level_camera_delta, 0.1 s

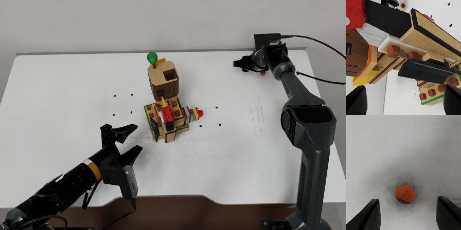R 282 798 599, -2 86 51, 100 0 4, 44. L -109 640 244, 60 38 71, 10 84 -54, 65. Camera 850, -1 90 44, 100 1 0

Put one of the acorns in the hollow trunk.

R499519505499500500501 L500500500500500500501
